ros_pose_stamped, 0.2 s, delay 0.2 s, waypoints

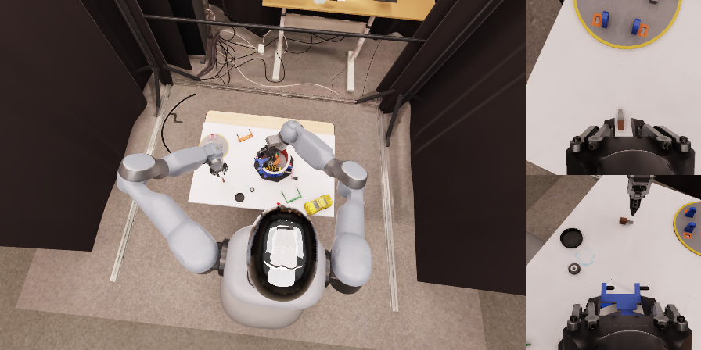R 493 89 104, -23 44 -87, 88 47 0, 55. L 420 294 55, 0 -1 -100, 45 -89 1, 23. Camera -1 42 1400, 31 2 -95, 10 -99 1
right_pose: {position: {x: 0.4927, y: 0.0885, z: 0.1045}, orientation: {x: -0.496, y: -0.830, z: -0.133, w: 0.219}}
right_gripper: {position: 0.0547}
left_pose: {position: {x: 0.4196, y: 0.2944, z: 0.0551}, orientation: {x: 0.972, y: 0.234, z: 0.000, w: 0.003}}
left_gripper: {position: 0.0230}

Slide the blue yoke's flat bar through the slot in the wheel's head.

right_pose: {position: {x: 0.4946, y: 0.0842, z: 0.1044}, orientation: {x: -0.497, y: -0.829, z: -0.135, w: 0.217}}
right_gripper: {position: 0.0430}
left_pose: {position: {x: 0.4195, y: 0.2949, z: 0.0551}, orientation: {x: 0.972, y: 0.233, z: -0.001, w: 0.004}}
left_gripper: {position: 0.0244}
